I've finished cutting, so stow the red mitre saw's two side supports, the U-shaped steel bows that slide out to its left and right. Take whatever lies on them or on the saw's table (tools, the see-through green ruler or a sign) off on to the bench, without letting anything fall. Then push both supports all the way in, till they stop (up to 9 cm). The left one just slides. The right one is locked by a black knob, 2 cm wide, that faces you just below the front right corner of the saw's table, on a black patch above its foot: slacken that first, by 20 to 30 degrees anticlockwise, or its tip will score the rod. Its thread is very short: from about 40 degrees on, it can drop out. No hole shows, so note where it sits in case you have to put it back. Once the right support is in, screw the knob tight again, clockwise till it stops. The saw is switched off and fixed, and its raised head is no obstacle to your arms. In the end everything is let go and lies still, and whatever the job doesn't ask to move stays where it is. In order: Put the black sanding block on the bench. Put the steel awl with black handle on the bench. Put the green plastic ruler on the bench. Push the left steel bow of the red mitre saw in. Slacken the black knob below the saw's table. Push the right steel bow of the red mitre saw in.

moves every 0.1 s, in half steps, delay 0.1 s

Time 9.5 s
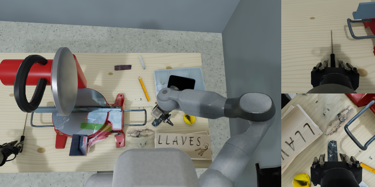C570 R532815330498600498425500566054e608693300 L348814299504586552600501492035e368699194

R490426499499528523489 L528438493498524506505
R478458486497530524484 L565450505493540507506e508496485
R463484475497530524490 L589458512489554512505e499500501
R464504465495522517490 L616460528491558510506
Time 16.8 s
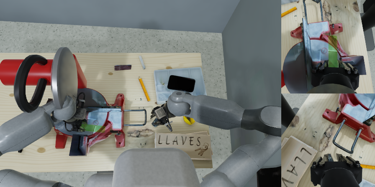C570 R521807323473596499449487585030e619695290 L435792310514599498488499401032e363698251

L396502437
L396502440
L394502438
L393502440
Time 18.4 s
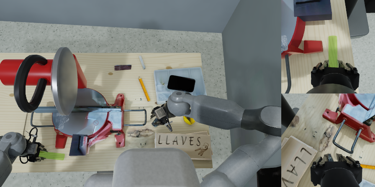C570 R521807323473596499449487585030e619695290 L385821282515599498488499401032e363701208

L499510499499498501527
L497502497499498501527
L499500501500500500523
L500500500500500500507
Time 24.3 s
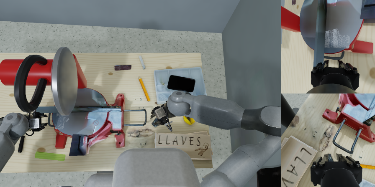C570 R521807323473596499449487585030e619695290 L386805327510593535507534406032e360702221

L530500497498506496500
L530500497498506496500
L530500497498506496500
L530500497498506496500
L530500497498506496500
L530500497500506494500
L530500497500506494500
L530500497498504496500
L530500497498504496500
L530500497498506496500
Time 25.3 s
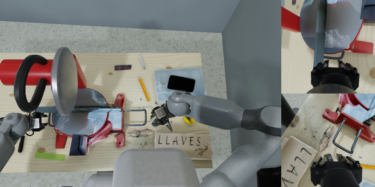C570 R521807323473596499449487585030e619695290 L386805327510593535508534406032e360702221

L530500497500506494500
L530500497500506494500
L517500496498506496500
L503500497498506496500
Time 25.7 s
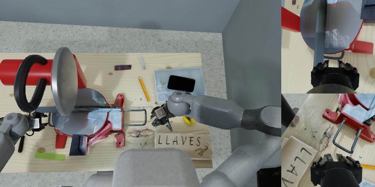C570 R521807323473596499449487585030e619695290 L386805327511593535507534406032e360702220

L477496496
L453490496
L454460497
L476432494501502501500
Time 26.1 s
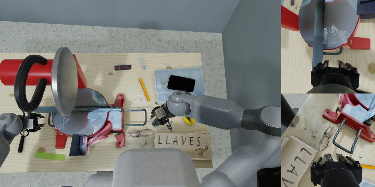C570 R521807323473596499449487585030e619695290 L380803324513594532506532405032e361703217

L496424496504514504500
L503426497505524507500
L534446492503528508500
L558464492505530510500
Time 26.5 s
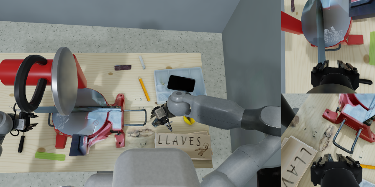C570 R521807323473596499449487585030e619695290 L380790322513594532491533406032e362704211

L598486483504546511500
L618498479504556514500
L633508476501554514504
L636514476501550514500
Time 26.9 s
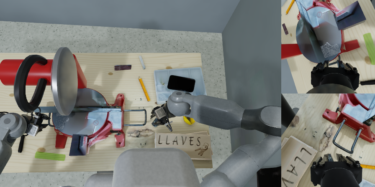C570 R521807323473596499449487585030e619695290 L401789318513595529456532416032e361703214

L637516475502550513500
L637516472502550513500
L634516472501550514500
L633516471499552513500
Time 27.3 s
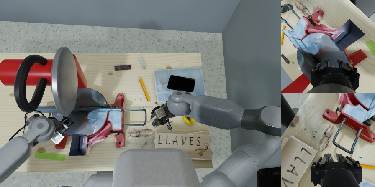C570 R521807323473596499449487585030e619695290 L428792314513596526427527438033e361701231

L630516471499550513506
L629516472501548514506
L624514471502548513506
L619514472501546511500
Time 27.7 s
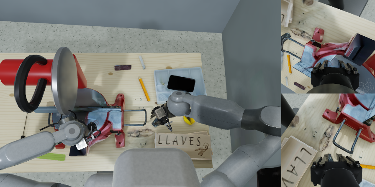C570 R521807323473596499449487585030e619695290 L454796309512597523407519468038e366700260

L601514477501540511500
L585510482502534510500
L566508489501524508500
L555506492500520506500
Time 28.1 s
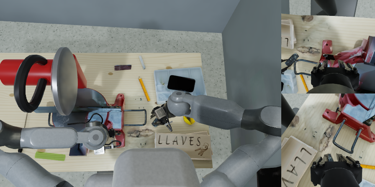C570 R521807323473596499449487585030e619695290 L472798304510597521401512492039e378700283

L534504495500514503500
L521502497500508503500
L511500499e518488519
L506500500e509486511
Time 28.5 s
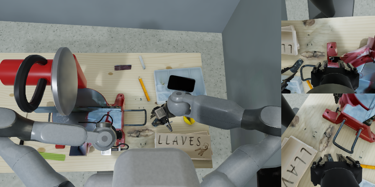C570 R521807323473596499449487585030e619695290 L477799303509597520401510498039e384701291

hold
hold
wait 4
L503510503
L505522507
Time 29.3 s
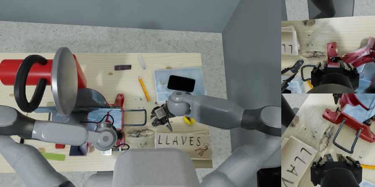C570 R521807323473596499449487585030e619695290 L477799304509597521400510498039e386700293

L505538507
L505546507
L503546505
L502542507e521502519
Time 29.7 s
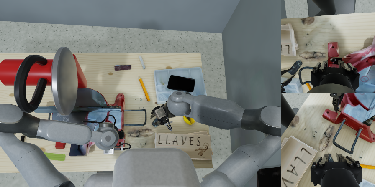C570 R521807323473596499449487585030e619695290 L478807306509597521401510499039e388703295

L502532504e519492517
L498520506
L499508504500500500461
L500502500500500500461
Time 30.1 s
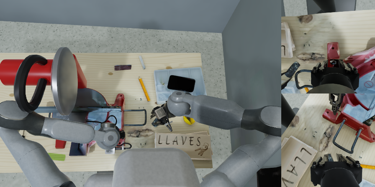C570 R521807323473596499449487585030e619695290 L479812307509597521401510498028e391703297

L500502497500500500473
L500502497500500500479
L500502497500500500479
L500502497500502500479
hold
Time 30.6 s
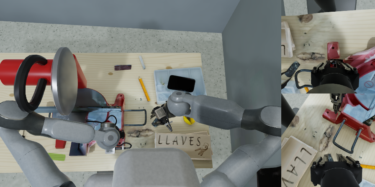C570 R521807323473596499449487585030e619695290 L479812307509597521401510498022e390703297

hold
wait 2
L500500497500500494490
L501498499501500487490
L501498499500500482490
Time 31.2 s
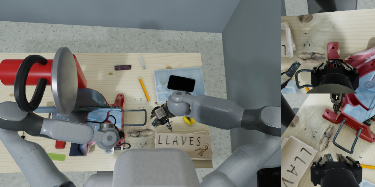C570 R521807323473596499449487585030e619695290 L479812307514597521401514499022e388703294

L503498497499500480490
L503498497499500480490e464488463
L501500499500500479490e467486462
L501498499502500480490
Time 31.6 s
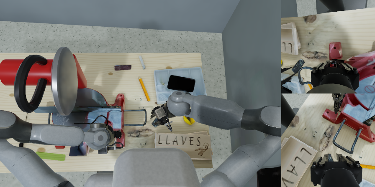C570 R521807323473596499449487585030e619695290 L479812307528594521404529499022e379702286

L503498497502500480490
L503498497500500479490
L503498497500500479490
L503498497499500480490
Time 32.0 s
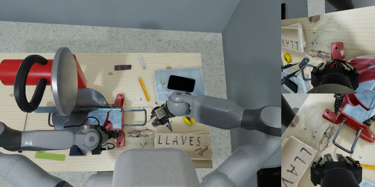C570 R521807323473596499449487585030e619695290 L480811307542588522410543499022e373702277

L503498497499500480490
L501498499500500484490
L501500499499500489490e494492489
Le500490500
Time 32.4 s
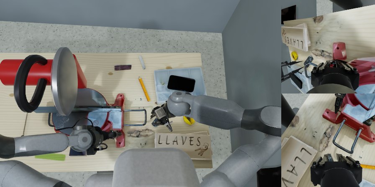C570 R521807323473596499449487585030e619695290 L480811307552583521416554499022e369702270

hold
hold
hold
R490500502
R480500501
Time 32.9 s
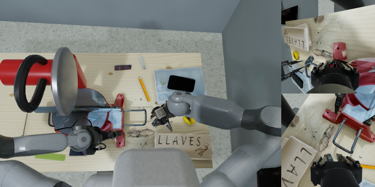C570 R520807323473596499449487585030e618695291 L480811307553582521416554499022e369701270

R470502503
R468502503
R456502501
R449500500
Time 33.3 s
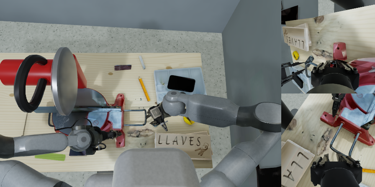C570 R515808324474597499450487586029e613695296 L480811307553582521416554499022e369701270

R433496497e452494543
R426496496e445492544
R429496496
R429496496
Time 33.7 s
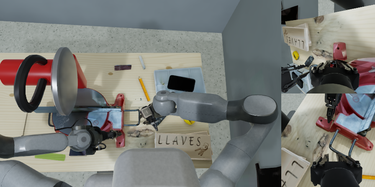C570 R505808323475597499451488586028e605695303 L480811307553582521416554499022e369701270

R429496496
R432496496e443490535
R443496495e451482528
R457494497
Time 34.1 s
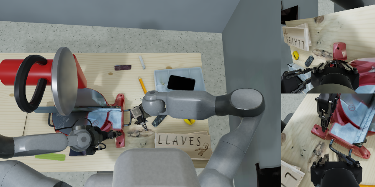C570 R494808323474597499451487586028e597695308 L480811307553582521416554499022e369701270

R466494496
R469494496
R469492496e477482511
R470492495500496506500e479482508
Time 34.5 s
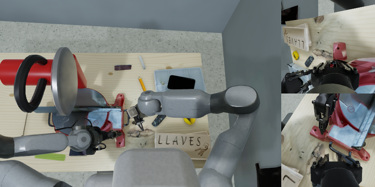C570 R493809323476597499452489587027e593693310 L480811307553582521416554499022e369701270

R471490496503494505500
R470490495502494507500
R470490495502494507500
R470488495502494507500
R470488495502494507500
R470490495502494507500
R470490495501494508500
R470488495501494508500
R470488495502496507500
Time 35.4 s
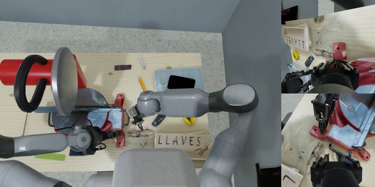C570 R493809323477597499451489586026e592691311 L480811307553582521416554499022e369701270

R470488495502496507500
R470488495502494507500
R470488495501494508500
R470488495501494508500
R483488495502494507500 L500500500501500508490
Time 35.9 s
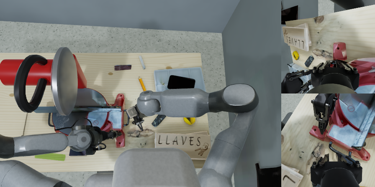C570 R493809323477597499451489586026e592691310 L480811307553582521416554499022e370701272

R494488495502496507500 L500502500500500516490
R524482494500496506500 L500502500500500521490
R552476498e543454469 L499502499500500524490
R576458508e555436456 L499502499500502527490
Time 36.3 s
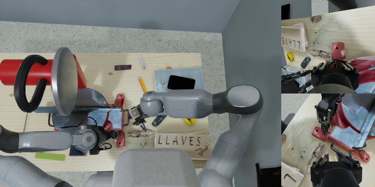C570 R497806322473596498448487585028e597688307 L480811307539589522409541498022e375700280

R580438512 L497502500499500528490
R566432510 L497502500499500528490
R556436509 L497502500500500527490
R542448507 L497502500499500526490
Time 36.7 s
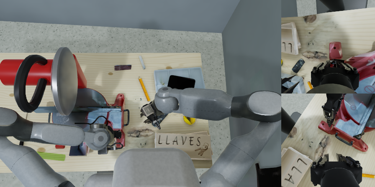C570 R510794322474596498448488585028e607678298 L479812307520596522402521498022e386699293

R533458508 L497502500499500526490
R522474506e514472475 L497502500500500527490
R514484505e506476484 L497502500500500527490
R510492504 L497502500498500520490
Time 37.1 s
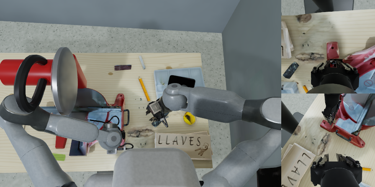C570 R515789323473596499449487585028e612674293 L478812307501598522400501499022e398698303

R503496500 L500502500498500511490
hold
hold
hold
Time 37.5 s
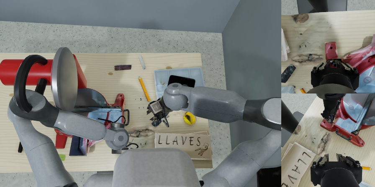C570 R515788323473596499449487585028e612673292 L478812307496598521400496499022e404698307

hold
L500502500500498500521
L500502500500500500521
L499500501500500500518
L499498507503500500506
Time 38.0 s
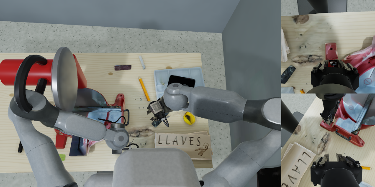C570 R515788323473596499449487585028e612673292 L478812306496598520400496499040e404699307

L499498507
L500498506
L500498506
L500488503
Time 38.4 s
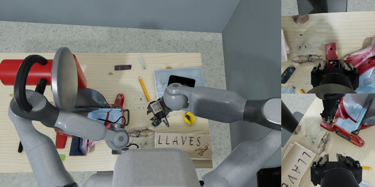C570 R515788323473596499449487585028e612673292 L478812306496598520400496499040e404698307

L500476503
L499456501
L493442499
L489436498
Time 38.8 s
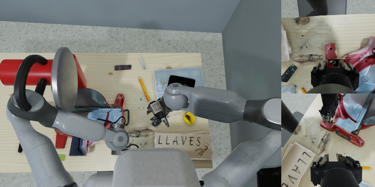C570 R515788323473596499449487585028e612673292 L478806304495598520400495499040e402694305

L484436497e478440480
L484446500e483440483
L486456504
L489470504
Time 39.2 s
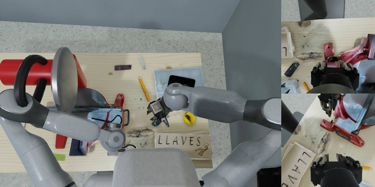C570 R515788323473596499449487585028e612673292 L475795302495598520400496499040e399686302

L495478506
L498488506e501480496
L499494507e504484498
L499496507
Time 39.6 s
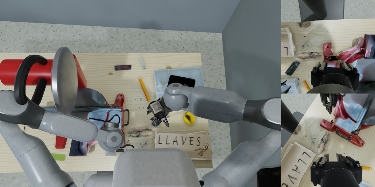C570 R515788323473596499449487585028e612673292 L474793302496598520400496499040e398683301

L499496507
L499496507
L499496507
L499496507
L499496507
L500496506
hold
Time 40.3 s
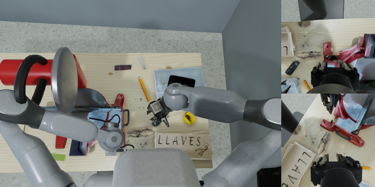C570 R515788323473596499449487585028e612673292 L474793302496598521400496499040e398682301

hold
hold
hold
hold
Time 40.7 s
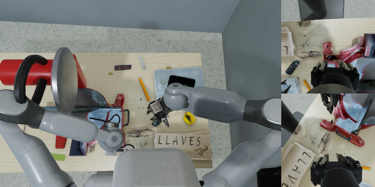C570 R515788323473596499449487585028e612673292 L474793303496598521400496499040e398682301

hold
hold
hold
hold
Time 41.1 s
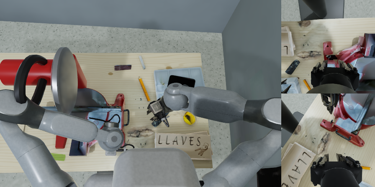C570 R515788323473596499449487585028e612673292 L474793303496598521400496499040e398682301

hold
hold
hold
hold
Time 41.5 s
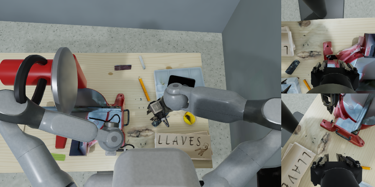C570 R515788323473596499449487585028e612673292 L474793303496598521400496499040e398682301

done
